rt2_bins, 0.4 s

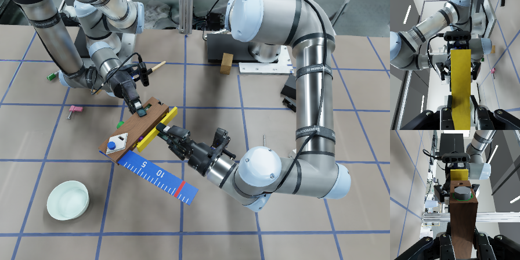R 507 -120 224, 84 54 1, -3 2 100, 31. L 555 -64 224, -59 -81 0, 2 -2 -100, 29. Camera 891 -2 803, -51 5 -86, 1 100 5

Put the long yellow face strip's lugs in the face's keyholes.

0 128 128 128 128 128 128 255 126 125 128 128 128 128 255
